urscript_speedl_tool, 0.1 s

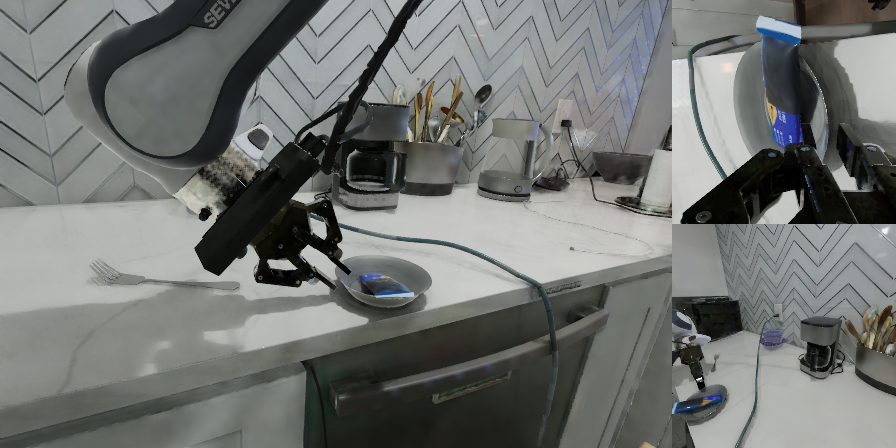R 11 215 446, 71 67 21, -63 75 -21, 24. Camera 251, 2 31 95, 100 -6 0

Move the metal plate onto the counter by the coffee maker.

speedl(in_tool([0.000, 0.000, 0.000, 0.00, 0.00, 0.00]), a=5)
rq_move(203)
